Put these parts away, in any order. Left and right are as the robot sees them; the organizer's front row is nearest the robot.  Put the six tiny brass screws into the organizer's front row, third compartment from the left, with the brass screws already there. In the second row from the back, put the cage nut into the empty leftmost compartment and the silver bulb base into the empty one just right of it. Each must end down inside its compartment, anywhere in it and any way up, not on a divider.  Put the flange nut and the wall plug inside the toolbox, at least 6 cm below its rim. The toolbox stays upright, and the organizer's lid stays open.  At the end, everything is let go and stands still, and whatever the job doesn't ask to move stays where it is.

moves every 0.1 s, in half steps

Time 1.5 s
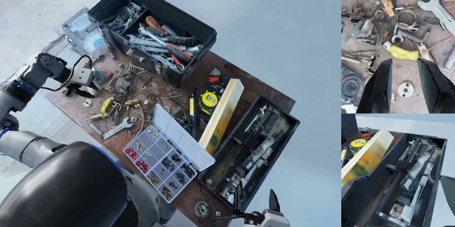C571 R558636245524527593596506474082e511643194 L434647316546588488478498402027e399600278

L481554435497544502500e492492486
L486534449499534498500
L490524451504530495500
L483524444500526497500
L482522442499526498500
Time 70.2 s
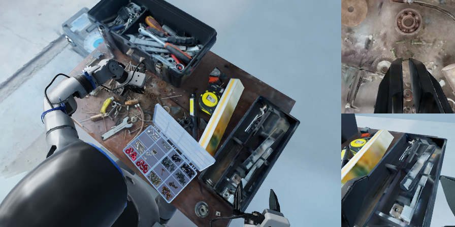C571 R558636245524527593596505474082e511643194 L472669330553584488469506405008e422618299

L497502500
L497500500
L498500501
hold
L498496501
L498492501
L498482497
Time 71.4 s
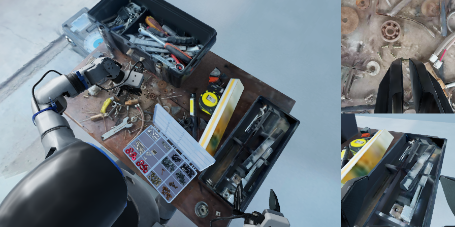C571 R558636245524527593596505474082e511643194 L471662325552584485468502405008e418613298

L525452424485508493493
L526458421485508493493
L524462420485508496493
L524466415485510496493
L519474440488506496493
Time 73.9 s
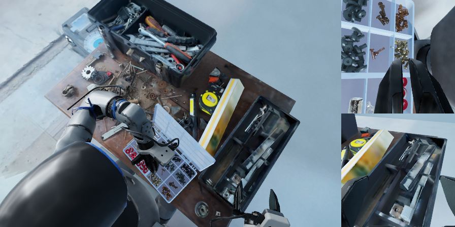C571 R558636245524527593596505474082e511643194 L488656252518572433440454434008e446626301

L500522476501508512493e530488501
L502520472500508510493
L499518474497506509493
L501514480497506507493
L501510484498506504493
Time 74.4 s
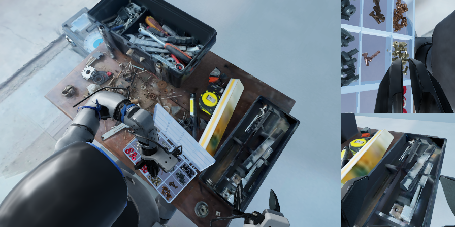C571 R558636245524527593596505474082e511643194 L488661248510573432441450437008e450625301

L502508486500506503493e517492500
L504508488e516490501
L502508486500504503493
L500508483498504504493
L501502487
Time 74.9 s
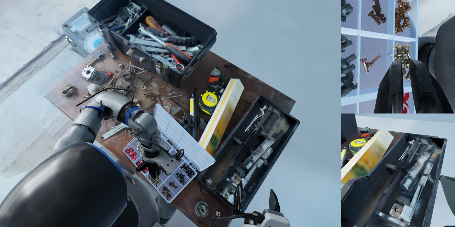C571 R558636245524527593596505474082e511643194 L488663247507574433441449437008e453625301

L501498492
L501496494
L500496493
L500496493
L500496493
L501496494
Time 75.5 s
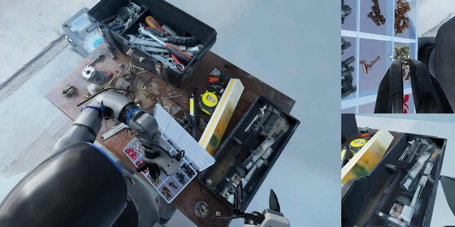C571 R558636245524527593596505474082e511643194 L488663246507574433441449437008e453625300

L501496494
hold
hold
hold
hold
L500500500500500500514
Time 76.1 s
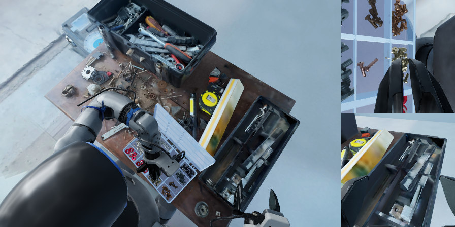C571 R558636245524527593596505474082e511643194 L488663246506574433441448438009e454625300

L500500500500500500509
L500500500500500500506
hold
hold
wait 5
L498482514502494496494
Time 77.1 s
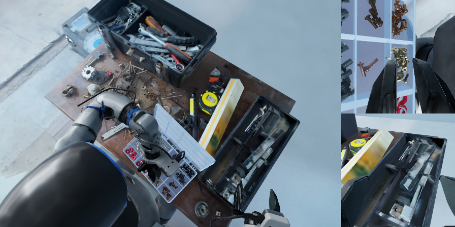C571 R558636245524527593596505474082e511643194 L488663246507574433441449438016e453624301

L495464528504488492494
L488448552508480487500
L484446567512476486500
L481452577515472487500
L483458573516474489500
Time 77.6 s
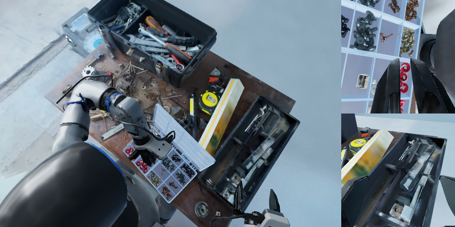C571 R558636245524527593596505474082e511643194 L486654257521577440448458426011e442616305

L487468565513478491500
L485474566514476492500
L487480575516472491500e432460486
L488484574517474493500
L493488573515474494500
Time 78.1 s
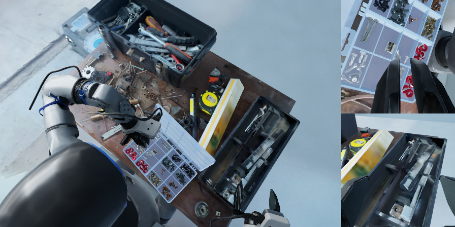C571 R558636245524527593596505474082e511643194 L481648273536582455463469413011e426607303

L492492579515470494500
L491496575515472497500
L492502579515470497500
L492508583515468497500
L488510581513468498500
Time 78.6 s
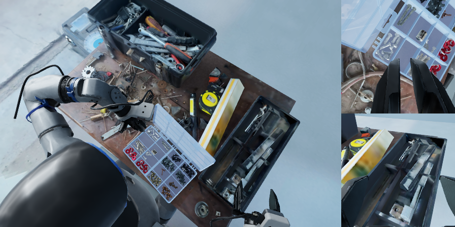C571 R558636245524527593596505474082e511643194 L479649288544585471481477405011e418604299

L490512580513470498500
L487516587514468500500
L486520585514468500500
L482524586516468501500
L480526590516468501500
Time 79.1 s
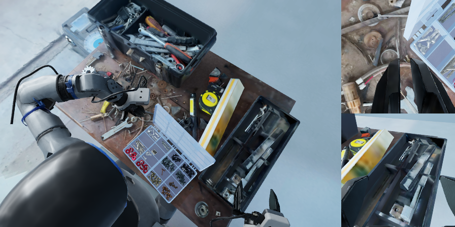C571 R558636245524527593596505474082e511643194 L477653302549586486501484401011e416604297

L478526591516468501500
L476530592517468500500
L477530586516468499500
L481528577514472500500
L486522564512478499500e501522502
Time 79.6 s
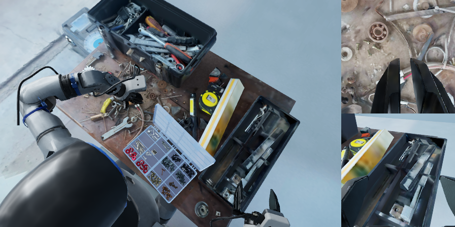C571 R558636245524527593596505474082e511643194 L474660318551586503521491403011e415606297

L489522551510482500500e501524502
L492518545512484499500
L494510541513486498500
L494510533512490499500
L496508529509492499500
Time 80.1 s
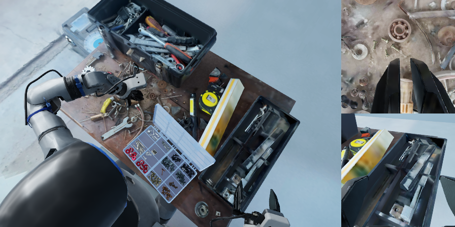C571 R558636245524527593596505474082e511643194 L473664323551585510529494405011e416610297

L496506525507492500500
L492508523506492501500
L492508520507492503500
L492508520506494501500
L492510520506494501500
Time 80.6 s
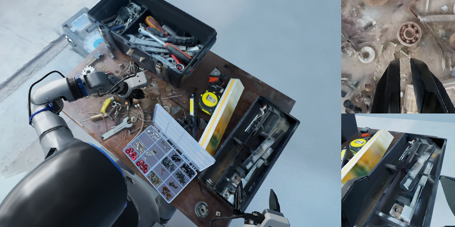C571 R558636245524527593596505474082e511643194 L474666326552584514533496406011e417612297

L491506518504494502500
L490502514505496504500
L491500511505498504500
L491498509
L491498509
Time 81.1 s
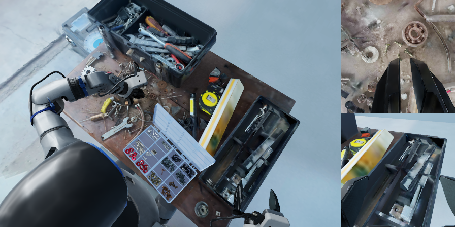C571 R558636245524527593596505474082e511643194 L474667327551584516535496406011e417612297

L491498509
L492498510
L495498506
L496498505
hold
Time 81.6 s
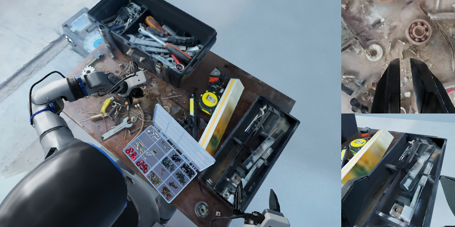C571 R558636245524527593596505474082e511643194 L473667328550585517535498406011e417612297

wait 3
L502502503
L505504504
L507504503
L507508500
L505512497
